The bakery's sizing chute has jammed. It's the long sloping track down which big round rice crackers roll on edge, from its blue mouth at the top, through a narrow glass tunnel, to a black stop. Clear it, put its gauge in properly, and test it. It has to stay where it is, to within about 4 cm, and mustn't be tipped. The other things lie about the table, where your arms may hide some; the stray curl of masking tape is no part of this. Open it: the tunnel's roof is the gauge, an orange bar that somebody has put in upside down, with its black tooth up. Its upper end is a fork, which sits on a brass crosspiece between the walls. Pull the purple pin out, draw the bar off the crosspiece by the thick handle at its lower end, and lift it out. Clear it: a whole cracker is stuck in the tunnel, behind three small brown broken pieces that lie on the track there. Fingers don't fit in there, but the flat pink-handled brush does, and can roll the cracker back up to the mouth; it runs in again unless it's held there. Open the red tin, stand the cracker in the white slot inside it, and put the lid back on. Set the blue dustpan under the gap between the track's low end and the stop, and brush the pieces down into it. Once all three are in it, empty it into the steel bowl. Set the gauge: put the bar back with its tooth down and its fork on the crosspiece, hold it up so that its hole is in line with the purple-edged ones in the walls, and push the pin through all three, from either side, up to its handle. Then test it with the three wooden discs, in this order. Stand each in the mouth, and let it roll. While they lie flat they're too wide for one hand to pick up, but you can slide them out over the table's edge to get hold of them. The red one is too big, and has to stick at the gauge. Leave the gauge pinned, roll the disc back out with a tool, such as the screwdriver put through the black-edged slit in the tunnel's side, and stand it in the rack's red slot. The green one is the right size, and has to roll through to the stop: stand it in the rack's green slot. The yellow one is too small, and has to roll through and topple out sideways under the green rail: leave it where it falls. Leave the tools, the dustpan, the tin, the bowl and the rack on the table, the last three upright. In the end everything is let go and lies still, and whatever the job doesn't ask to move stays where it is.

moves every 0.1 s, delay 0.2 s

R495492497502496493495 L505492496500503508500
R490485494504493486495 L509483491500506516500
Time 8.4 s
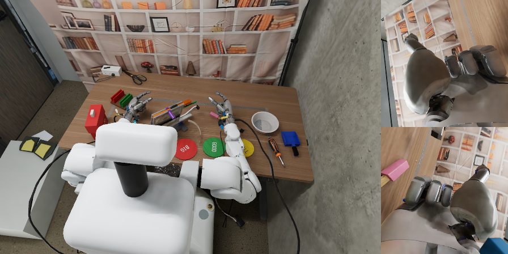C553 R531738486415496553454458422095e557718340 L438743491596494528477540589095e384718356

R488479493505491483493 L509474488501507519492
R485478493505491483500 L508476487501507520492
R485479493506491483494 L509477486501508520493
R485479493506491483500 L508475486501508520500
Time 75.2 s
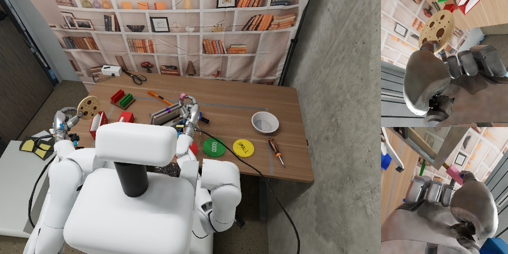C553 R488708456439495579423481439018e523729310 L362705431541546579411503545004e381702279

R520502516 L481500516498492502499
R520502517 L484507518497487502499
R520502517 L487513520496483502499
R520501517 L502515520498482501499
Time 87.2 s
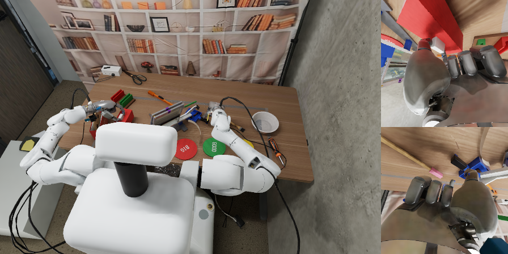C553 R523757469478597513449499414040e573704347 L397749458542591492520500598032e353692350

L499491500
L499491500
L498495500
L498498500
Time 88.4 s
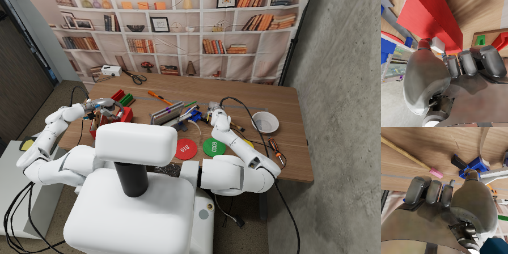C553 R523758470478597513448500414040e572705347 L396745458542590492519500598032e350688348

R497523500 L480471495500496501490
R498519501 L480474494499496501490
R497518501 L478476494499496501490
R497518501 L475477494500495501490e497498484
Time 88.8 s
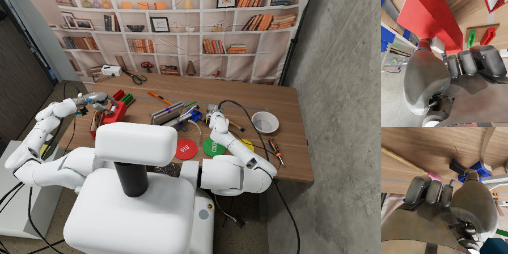C553 R521766471477597513449500414040e569707347 L388731458543590496512499599032e347683343

R497518501 L473476495500494501490e498503484
R498512500 L484485497500496499490
R500506499 L483487497500496499490
L475486495500494500490
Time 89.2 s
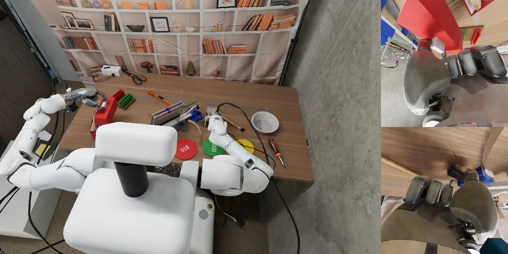C553 R520772471477597513448499414040e567709347 L379722457542591499506499600032e345681338

L472482497501493500490
R499501500500500500480 L471491496500493499490
R499500500500500500480 L468498495500493499490
R500500500500500500470 L471507496500493500490
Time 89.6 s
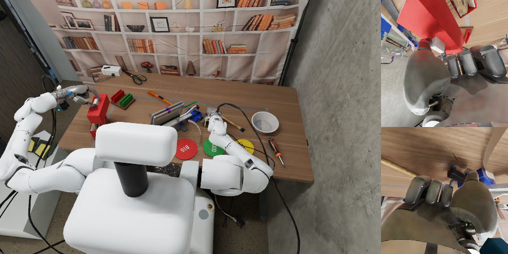C553 R520772471478597513448499414031e567709347 L369716455542591502498498600032e345681334

R500500500500500500481 L479513497500495500490
R500500500500500500484 L490522498
R500500500500500500484 L496528499
R500500500500500500484 L500531499
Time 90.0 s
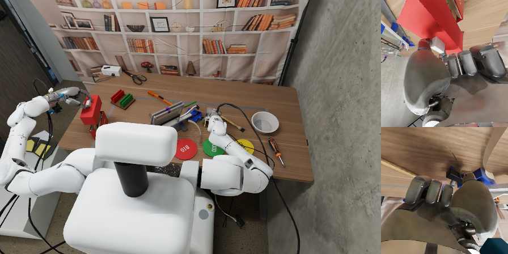C553 R520772471478597513448499414018e567709347 L361720455542590506491498600032e345682332

L500529500
R500498500 L500517500
R500497500 L500505500
R510497494
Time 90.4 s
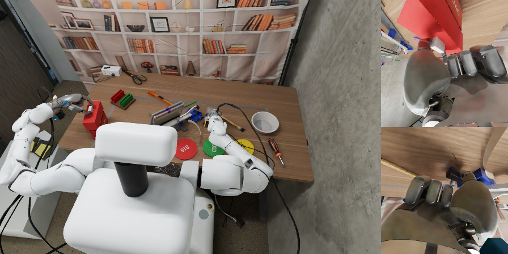C553 R520772471478597513448499414018e567709347 L361731454542590505491499600032e346685333

R522498488
R529498485
R527497485
R525496486
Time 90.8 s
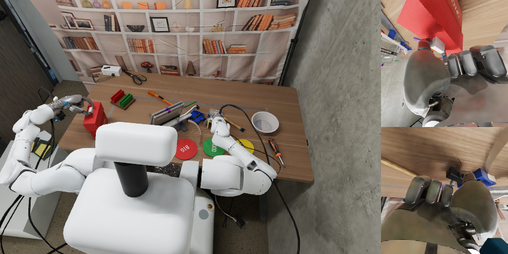C553 R527772467478597512448499414018e571707343 L361731454542590505491499600032e347685333

R525495486
R521487489
R515481493
R509480497
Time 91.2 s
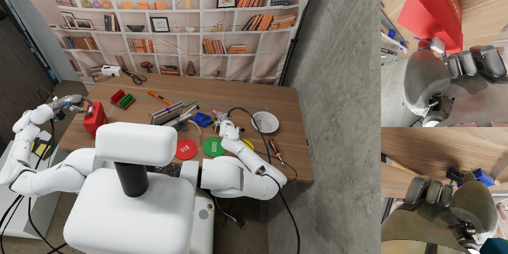C553 R537771461478597512448499414018e577703336 L360731454542590505491499600032e347685333

R507483497
R506487497
R505488498
R505489499
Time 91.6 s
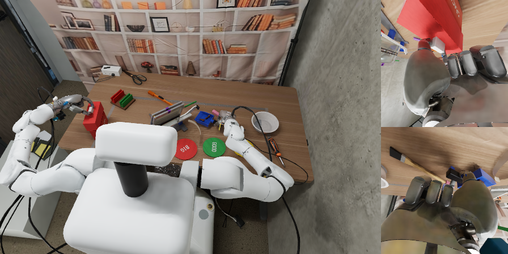C553 R539765459477597513449499414018e581700333 L361731454542590505491499600032e347685333

R505490499
R504491499
R504491499
R504492499
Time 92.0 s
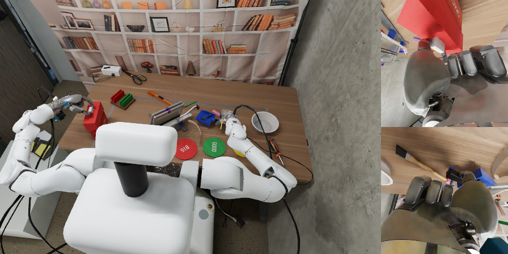C553 R541762459477597513449499414018e582698332 L361731454542590505491499600032e347685333

R503494500
R502497500
R501498500
R502498501
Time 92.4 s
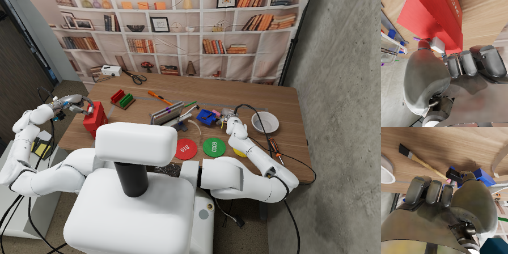C553 R541760458477597513449499414018e584696331 L361731454542590505491499600032e347685333

R501498501
R501498501
R501498501
R502498501
R502498501
R501498501
R501498501
R501498501
R501498501
R514494499 L501504500
R527490496500500498490 L501508500
R536487496500500497490 L500507500
R535488495 L499504500
R535489495500499498490
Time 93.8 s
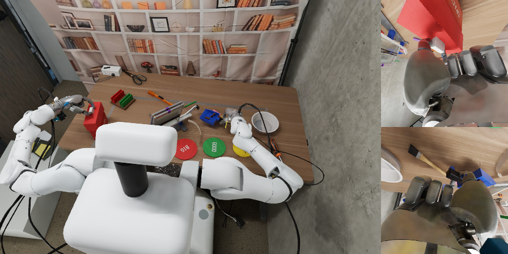C553 R550757457479597512449500414018e587692329 L361733454542590505491498600032e347686333

R536488495 L500504500
R536487494500499497490 L500507500
R537488494500499497490 L500508499
R523492497e501498491 L500505500
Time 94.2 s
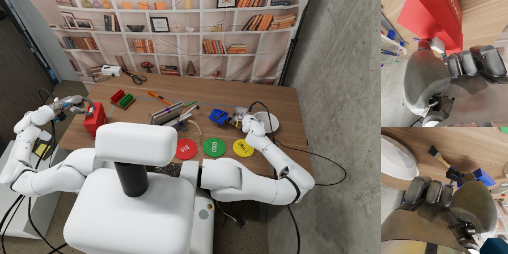C553 R563752454481598511450500413018e591684325 L361734454542590505491498600032e347686334

R523493497500500498490e499503491 L500505500
R527491494499499499490 L500506500
R539487494 L500508500
R525490497e500501492 L500505500
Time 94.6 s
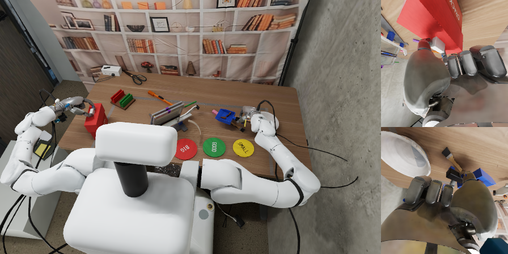C553 R573749452483598510452501412018e592681321 L361735454542590505491498600032e347687334

R524493496499499498490e497508492 L500502500
R527491494499498499490
R540485495500499497490
R526491496
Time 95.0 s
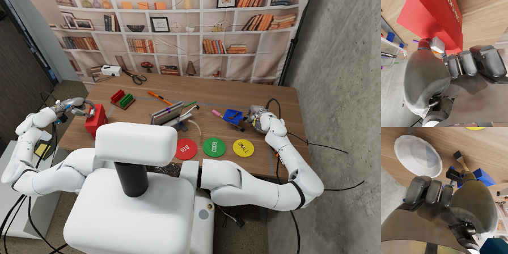C553 R584745451485599509454501411018e593679319 L361737454542590505491498600032e347687334

R524494495500499498490e496512495
R528493493499498498490e496515495
R537488494500499498490
R526488498
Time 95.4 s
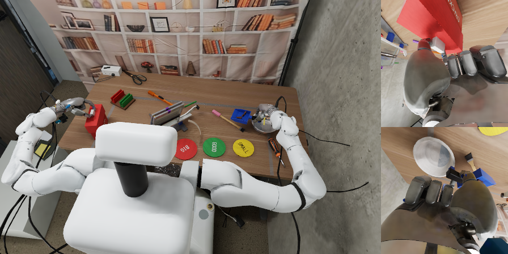C553 R594743448488599507456501410018e593678317 L361737454542590505491498600032e347687334

R525491496500499498490 L500500500500500500514
R529494493499498498490e498506503 L500500500500500500510
R539491493499499497490e498507506 L500500500500500500510
R525491498
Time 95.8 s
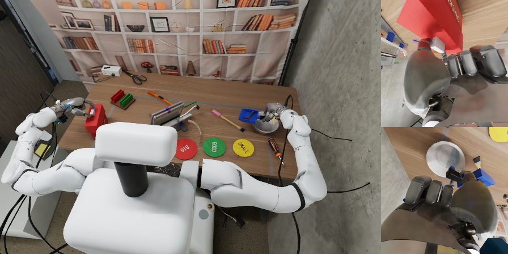C553 R606739446492599506459502409018e593678318 L361737454542590505491498600036e347687334

R525491499501500498490 L500500500499500500521
R530495496500499497490 L500500500499500500521
R539495495499500496490e500500513 L500500500500500500511
R525496497e498506510
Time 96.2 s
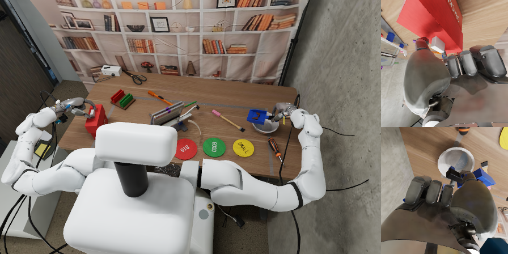C553 R616737445495600506460504409018e593679320 L361737454542590505491499600055e347687334

R523499499500501498490
R530502499500501497490
R538504498500503496490
R536510499499504496490 L494489499
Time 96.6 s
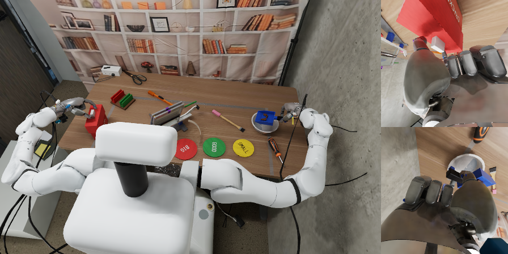C553 R628737443500600505459505409018e592679325 L361737454543590505491499600056e347687334

R534514500499506496490 L489478498
R520511502500504498490 L490480500
R511507503499503496490 L493483501
R509505504498503493490 L494483500500500501500
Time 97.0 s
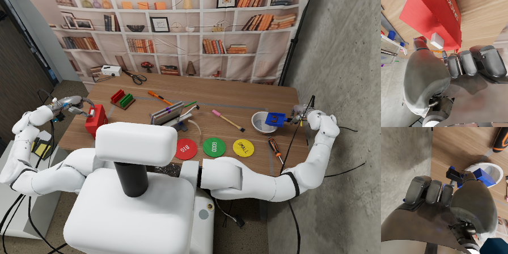C553 R641741443506600503454506411018e592679330 L358731454543590506491498600056e347685334

R500498506496502488490e499506494 L500485506502500504500
R492492505493499485490e499505490 L509493509503501505500
R484484509494498485490 L522503512504503507500
R486483509495498484490 L529508517505503509500
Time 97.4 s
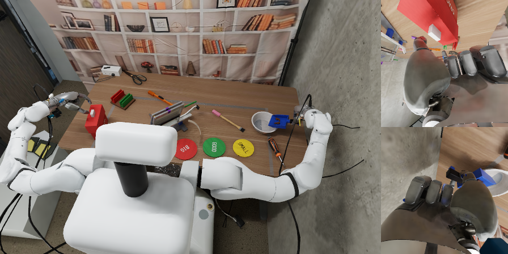C553 R642741444521598496453507412018e592680329 L358727456539592507491496600056e346683334

R489490506496498489490 L525506512504503507500
R489494504496498491490 L525504513504502507500
R492494502495499490490 L527506517505502509500
R490491505496499489490e498506504 L535508518505504510500
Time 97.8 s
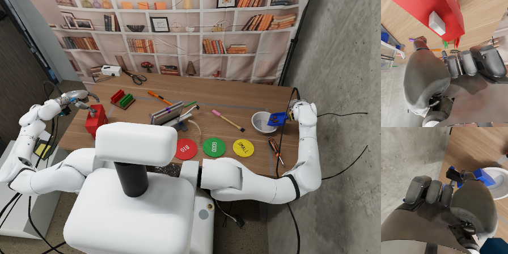C553 R639737446539592490456509411018e592680328 L366730462528595512493489599056e346684335

R493495504498499493490e497509504 L523504512503503506500
R489496506498499494490 L522503512504502506496
R492492506496499490490 L525506517505502509500
R486493508495498489490 L535508518506504510500
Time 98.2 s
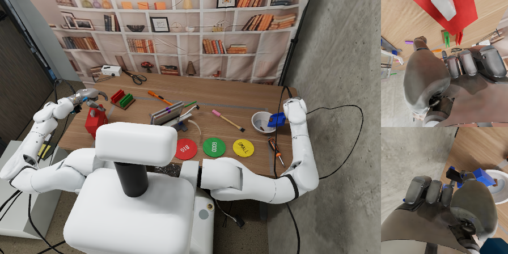C553 R637734447550585486457510410018e592681329 L375733468518597517498483599056e347685337

R490497505497498494490 L523502513504503506500
R490498506497499494490 L523501513504503506500
R491497506495499490490e495508511 L525505518505502509500
R484496508495498489490 L535507519505504510500
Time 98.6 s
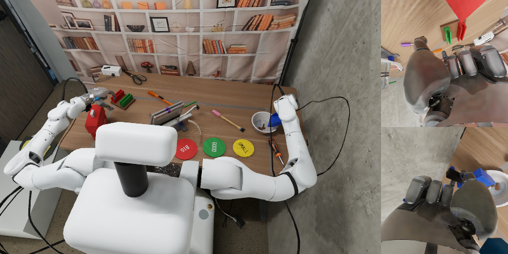C553 R634732449561577482460510409018e591682332 L385736474507597522503477597055e348686342

R488499506497498494490 L524501513504503506500
R490498506497499494490 L524499515504502506500
R491496505496499491490 L526504519505502509500
R485496508495498490490 L537507519505504509500
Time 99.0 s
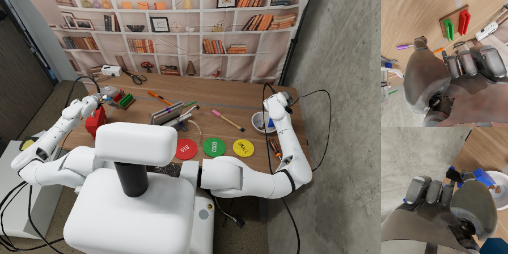C553 R631730451570568478462510408018e589684336 L394739479496596527509473596055e350688348

R489498505497499493490 L524500514504503505500
R493500503 L524499514504503505493
L526504518505503509493
L535510518504504509500
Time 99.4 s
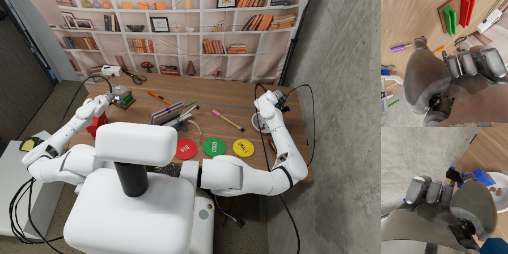C553 R627730452577560477465509407018e588686339 L403742485486593533516469594051e355693354

L524503513503502505500
L523501514503502505500
L526505518504503509500
L536510518504505510500
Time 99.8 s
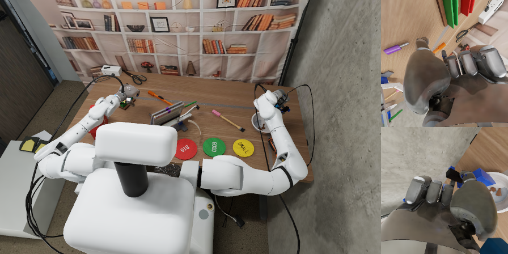C553 R627729452577560477465510407018e588686339 L412745491477590538524467591048e361698361

L525504512502503505500
R505500498502500505490 L524503513502503505493
R509500496504501510490 L525507517503504509493
R516497493504503510490 L535511517502506510500
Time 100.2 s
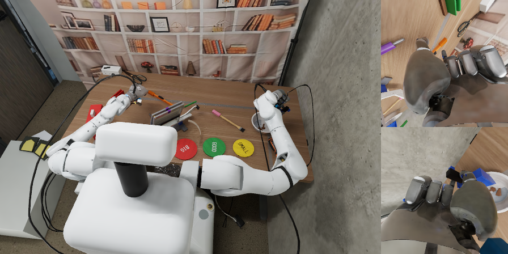C553 R626730453575563478465509407018e588685338 L422749496469585543532467589044e368701368

R512497495503502506490 L524505511501503506500
R510498495503501506490 L523503513501503506495
R510500494504501510490 L526508516501505509495
R515498492504502511490 L535512516501507510500
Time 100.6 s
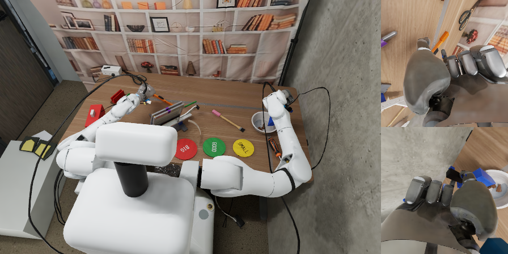C553 R629729451566573480462510408018e590683335 L431753501461580546540470586038e376702375

R513497494503502506490 L524504512501504506500
R511498495503502506490 L523503512499504505500
R509500495503501508490 L522505514498505507500
R513498494503502507490 L525506513497506507500
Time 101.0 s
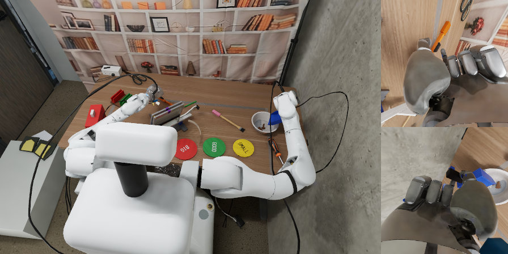C553 R633729449556581483459509409018e591681332 L441758506456575549550475583036e384702382

R511498495503502506490 L522502512498505505500
R506500496502501504490 L514499509499502503500
R504500497 L511499508499501502500
R502500499e498505501 L510501507498501502500
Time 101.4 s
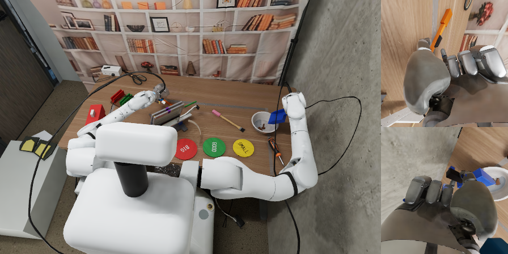C553 R636729448548586485456509411018e591681331 L449761510453574549557482581036e392699389

Re498506502 L510500507498501502500
L509499506498501502500
R501497500 L508499506
L507500506499501501500
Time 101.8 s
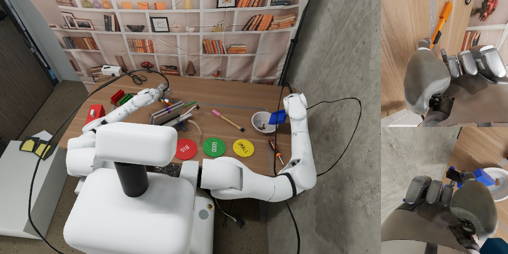C553 R636729448548586485456509411018e591682331 L452762512452574547558487580036e397697392

L507500505498501501500
L506499504
L504498503
L502499501
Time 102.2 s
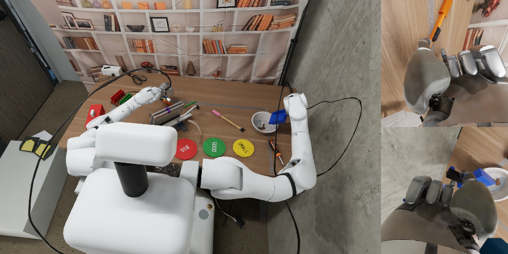C553 R636729448548586485456509411018e591682331 L454762513451574546559489580036e400695395

hold
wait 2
R490504507501501503490 L496507505
R479508515502501505490 L491514509
R471512520503501506490 L488516510
